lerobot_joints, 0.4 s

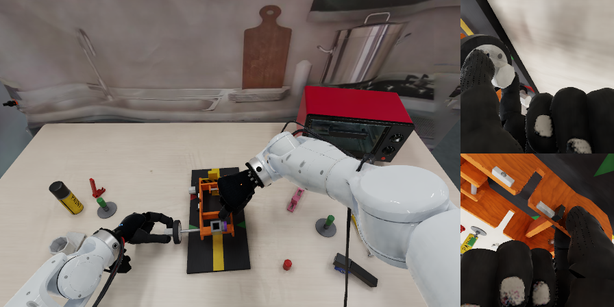R joints -22 -81 -18 -30 -96 -41 -78, 435 -4 74, -35 -4 -94, 9 -100 1, 1, tips 8 -150 185, 10 -158 177, -4 -127 90, 6 -125 86, 10 -127 69. L joints 101 -58 -78 -93 31 -9 -9, 399 166 58, -7 -87 -48, 94 10 -32, 18, tips -19 145 188, -17 166 179, -11 134 94, -1 132 79, 10 126 67. Camera 93 -15 699, 68 1 -73, 0 -100 -2
{"right_j1.pos": -22.4, "right_j2.pos": -81.2, "right_j3.pos": -18.0, "right_j4.pos": -29.7, "right_j5.pos": -96.4, "right_j6.pos": -40.5, "right_j7.pos": -78.0, "right_grip.pos": 1, "right_thumb_x.pos": 7.9, "right_thumb_y.pos": -149.9, "right_thumb_z.pos": 184.5, "right_index_x.pos": 9.7, "right_index_y.pos": -157.5, "right_index_z.pos": 177.3, "right_middle_x.pos": -3.8, "right_middle_y.pos": -127.0, "right_middle_z.pos": 90.2, "right_ring_x.pos": 6.4, "right_ring_y.pos": -125.2, "right_ring_z.pos": 85.7, "right_little_x.pos": 10.3, "right_little_y.pos": -126.7, "right_little_z.pos": 69.3, "left_j1.pos": 101.4, "left_j2.pos": -58.4, "left_j3.pos": -78.3, "left_j4.pos": -92.6, "left_j5.pos": 31.3, "left_j6.pos": -9.4, "left_j7.pos": -9.4, "left_grip.pos": 19, "left_thumb_x.pos": -19.2, "left_thumb_y.pos": 144.8, "left_thumb_z.pos": 187.8, "left_index_x.pos": -17.2, "left_index_y.pos": 165.5, "left_index_z.pos": 179.0, "left_middle_x.pos": -11.0, "left_middle_y.pos": 133.8, "left_middle_z.pos": 94.4, "left_ring_x.pos": -1.4, "left_ring_y.pos": 131.8, "left_ring_z.pos": 79.4, "left_little_x.pos": 9.8, "left_little_y.pos": 125.8, "left_little_z.pos": 67.1}

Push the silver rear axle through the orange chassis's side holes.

{"right_j1.pos": -22.4, "right_j2.pos": -81.1, "right_j3.pos": -18.0, "right_j4.pos": -29.7, "right_j5.pos": -96.4, "right_j6.pos": -40.5, "right_j7.pos": -78.0, "right_grip.pos": 0, "right_thumb_x.pos": 7.8, "right_thumb_y.pos": -150.0, "right_thumb_z.pos": 184.5, "right_index_x.pos": 9.7, "right_index_y.pos": -157.7, "right_index_z.pos": 177.4, "right_middle_x.pos": -3.8, "right_middle_y.pos": -127.0, "right_middle_z.pos": 90.2, "right_ring_x.pos": 6.4, "right_ring_y.pos": -125.2, "right_ring_z.pos": 85.7, "right_little_x.pos": 10.3, "right_little_y.pos": -126.7, "right_little_z.pos": 69.4, "left_j1.pos": 100.9, "left_j2.pos": -59.4, "left_j3.pos": -77.2, "left_j4.pos": -93.0, "left_j5.pos": 32.2, "left_j6.pos": -8.1, "left_j7.pos": -9.2, "left_grip.pos": 0, "left_thumb_x.pos": -19.4, "left_thumb_y.pos": 144.5, "left_thumb_z.pos": 187.9, "left_index_x.pos": -17.4, "left_index_y.pos": 165.8, "left_index_z.pos": 179.2, "left_middle_x.pos": -10.9, "left_middle_y.pos": 133.8, "left_middle_z.pos": 94.4, "left_ring_x.pos": -1.5, "left_ring_y.pos": 131.8, "left_ring_z.pos": 79.4, "left_little_x.pos": 9.8, "left_little_y.pos": 125.8, "left_little_z.pos": 67.1}
